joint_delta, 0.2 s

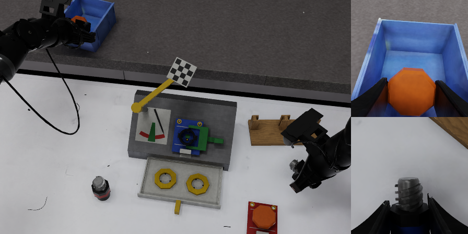R joints 1 117 -81 14 49 -55, 424 -244 48, 17 20 -97, 77 -64 1, 34. L joints 3 142 -124 -33 22 33, 672 308 144, 85 -13 -52, -15 -99 0, 44. Camera 18 -46 758, 57 10 -81, 18 -98 0

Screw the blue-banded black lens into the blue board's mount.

R500500500500500500466 L498509495509505497513
